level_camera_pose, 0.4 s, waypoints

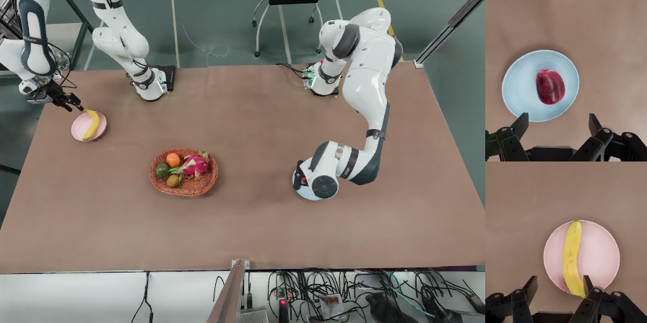R -897 894 633, 14 98 -15, -99 16 6, 68. L 316 891 263, 28 89 36, 15 -41 90, 85. Camera 1050, -2 94 35, 100 3 0
R276723408514598485401516506068 L579723316528589536515459590085

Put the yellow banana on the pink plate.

R275722410514598489402515509069
